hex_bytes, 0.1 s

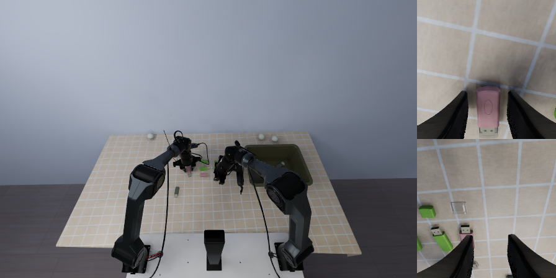R 33 799 399, -32 95 0, -2 0 -100, 33. L -118 853 467, 1 100 -6, 97 0 23, 33. Camera 866, -1 78 62, 100 1 0

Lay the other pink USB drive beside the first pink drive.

8028058068067FD7FC94F8008008008097F57FBFFF
